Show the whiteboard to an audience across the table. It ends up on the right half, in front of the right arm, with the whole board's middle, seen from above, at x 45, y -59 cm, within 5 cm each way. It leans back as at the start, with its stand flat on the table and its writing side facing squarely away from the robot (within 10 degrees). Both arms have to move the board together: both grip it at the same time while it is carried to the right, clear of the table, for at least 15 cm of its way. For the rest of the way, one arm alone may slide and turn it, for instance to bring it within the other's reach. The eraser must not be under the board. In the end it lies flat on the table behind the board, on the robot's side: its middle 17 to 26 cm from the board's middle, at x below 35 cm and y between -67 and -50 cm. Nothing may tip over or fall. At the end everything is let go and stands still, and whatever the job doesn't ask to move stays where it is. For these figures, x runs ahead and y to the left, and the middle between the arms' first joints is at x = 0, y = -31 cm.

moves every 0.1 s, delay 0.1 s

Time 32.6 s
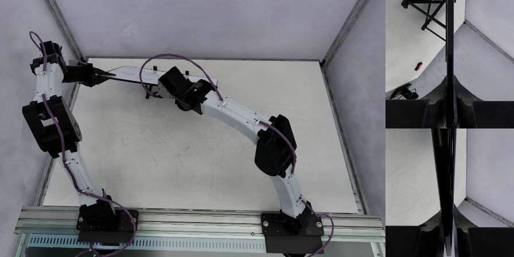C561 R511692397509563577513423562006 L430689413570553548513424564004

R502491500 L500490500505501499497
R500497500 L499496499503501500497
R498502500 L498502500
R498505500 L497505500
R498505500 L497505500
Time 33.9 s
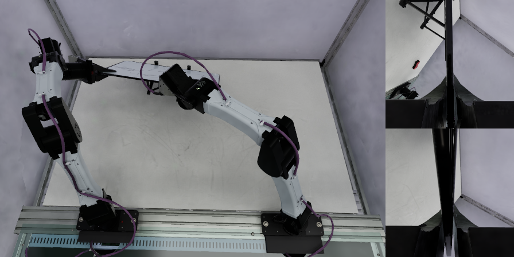C561 R512687397509561579513421560006 L432685413572549549512421560004

R499505500 L498505501
R511504499 L510505498
R522504497 L521505496499498501497
R536503495499499499494 L535504492
R549496494499498500494 L546497490499497501497
R554488496501497502494 L552486492501496502497
R541485500502497502494 L539483496503496502497
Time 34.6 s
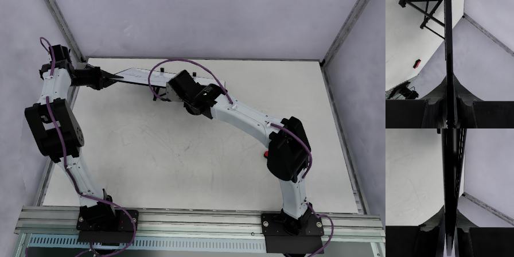C561 R520691394510562577511422562007 L440690409573549547512423562004

R538488501502497502494 L536486497503495502497
R537493503502497502494 L536492496502495502497
R543500500500496503494 L543498493501495503497
R536498500500497502494 L534497496501495503497
R538494501501497502494 L536493497502495502497
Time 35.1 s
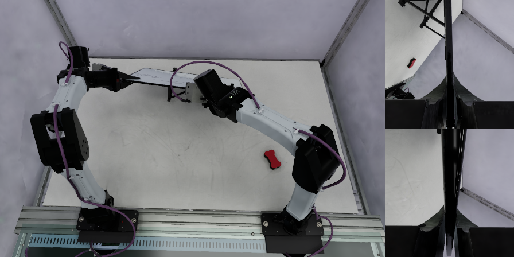C561 R536689392508562578510422562007 L455687406572549549511423563004

R538493502502497502494 L536492497503494503497
R543496501502496503494 L543494493503494503497
R536495501502497502494 L533495496503494503497
R536493501503497502494 L534494497504494503497
R536493503504497502494 L535493498504494503497
